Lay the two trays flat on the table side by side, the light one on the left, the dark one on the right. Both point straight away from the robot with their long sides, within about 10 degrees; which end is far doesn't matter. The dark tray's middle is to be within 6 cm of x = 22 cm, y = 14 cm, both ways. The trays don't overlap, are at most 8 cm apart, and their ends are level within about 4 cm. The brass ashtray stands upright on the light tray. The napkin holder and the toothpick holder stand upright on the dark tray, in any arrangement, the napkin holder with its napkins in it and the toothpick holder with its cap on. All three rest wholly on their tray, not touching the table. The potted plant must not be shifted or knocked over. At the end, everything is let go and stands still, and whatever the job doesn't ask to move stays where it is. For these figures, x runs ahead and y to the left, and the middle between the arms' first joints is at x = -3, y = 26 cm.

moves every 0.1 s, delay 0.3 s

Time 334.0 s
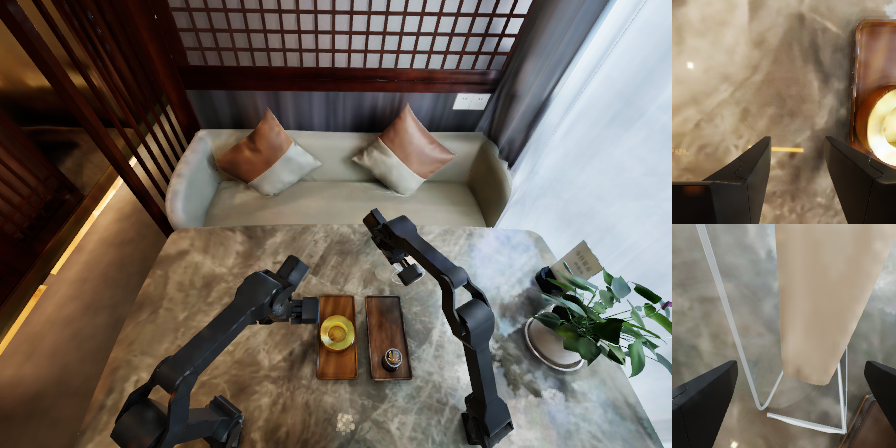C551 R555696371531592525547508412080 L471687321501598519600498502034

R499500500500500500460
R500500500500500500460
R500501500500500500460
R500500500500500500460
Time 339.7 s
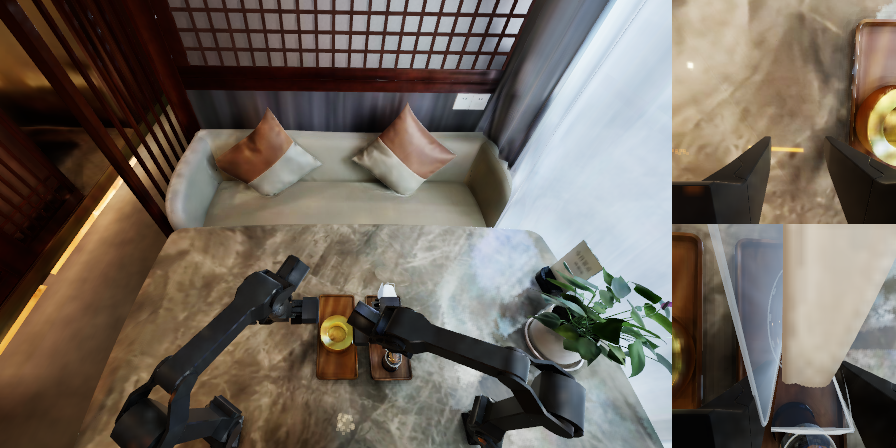C551 R540696317513590541599487497036 L471687321501598519600498502034

hold
hold
hold
hold
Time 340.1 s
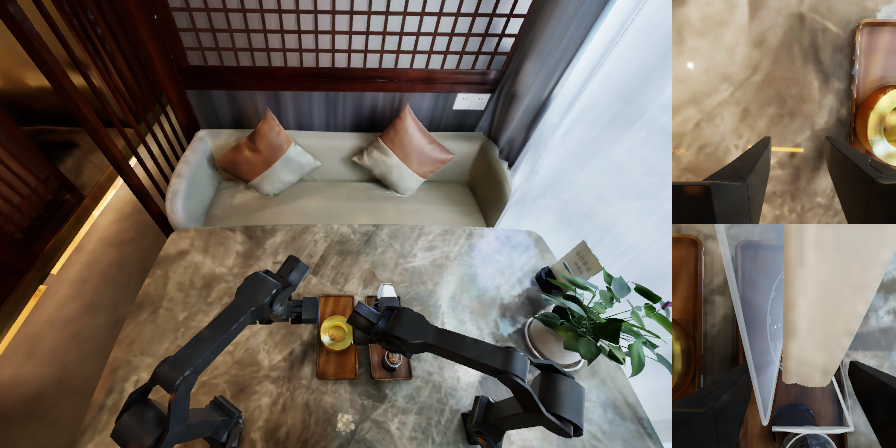C551 R540696317513590541599487497059 L471687321501598519600498502034

hold
R499495497
R498490495
R498487494
R498487494
R498486495
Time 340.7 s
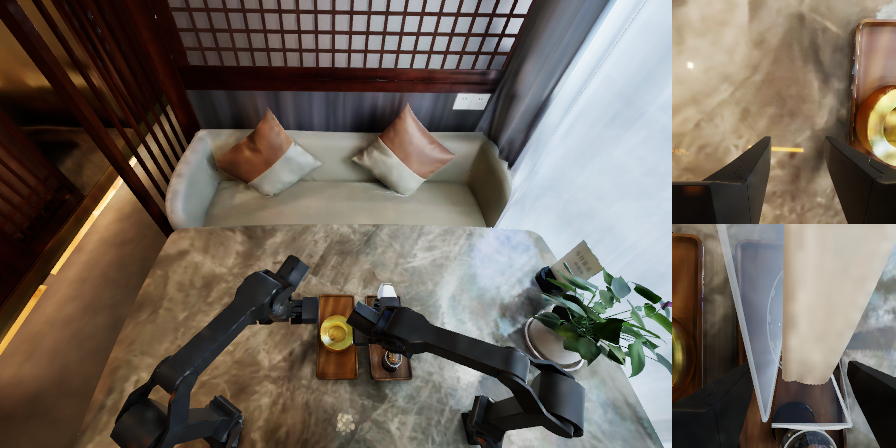C551 R540695317514590541599486497058 L471687321501598519600498502034

R498487495
R498487494
R498486494
R499491496
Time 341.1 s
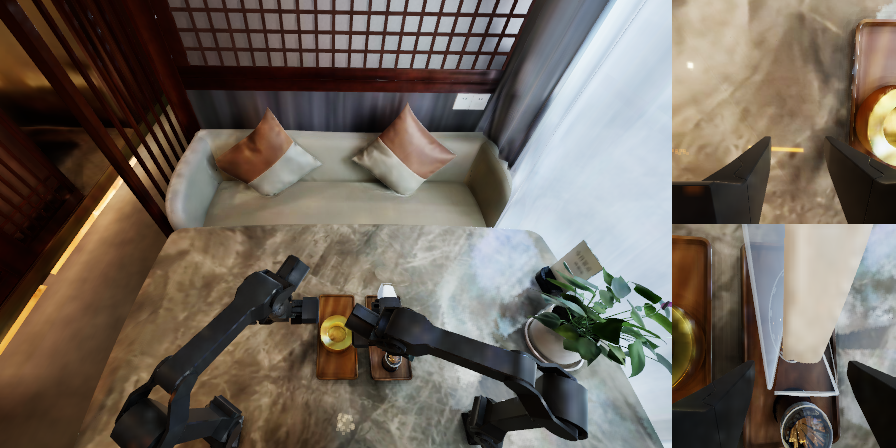C551 R539690314514590541599486497058 L471687321501598519600498502034

R500497499
hold
hold
R509483502500501503500
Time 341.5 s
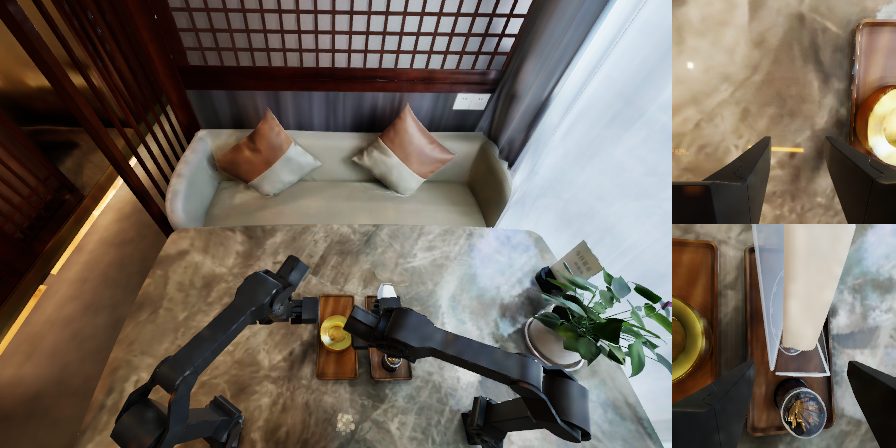C551 R539686312514590541599486497058 L471687321501598519600498502034

R526451502500500509500
R531443500501500511500
R519467497501499506500
R504492498
hold
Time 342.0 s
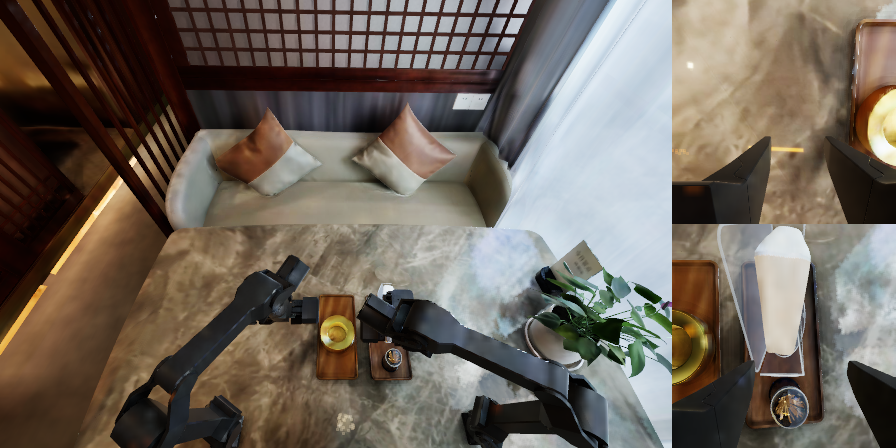C551 R545674313507591541600494496058 L471687321501598519600498502034

hold
hold
hold
hold
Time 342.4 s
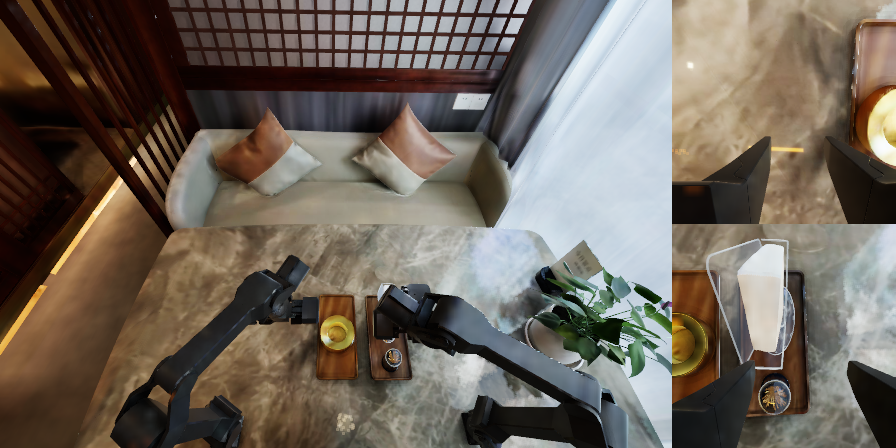C551 R548669312504591542600497497058 L471687321501598519600498502034

hold
hold
hold
hold
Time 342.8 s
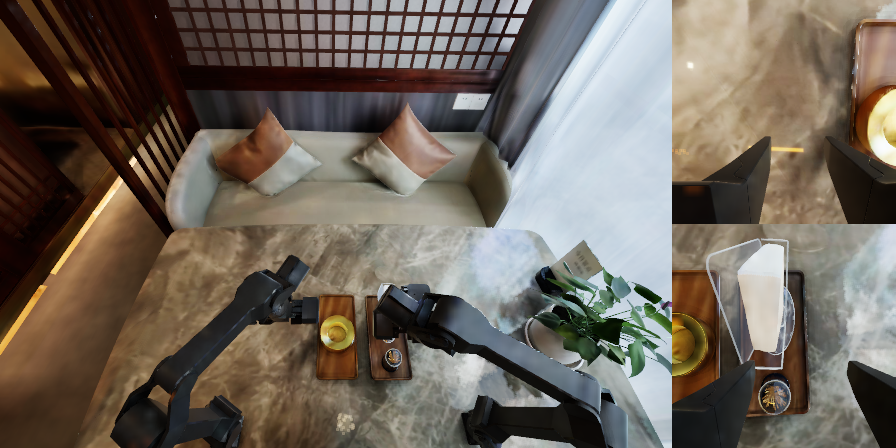C551 R548669312504591542600497497058 L471687321501598519600498502034

hold
hold
hold
hold
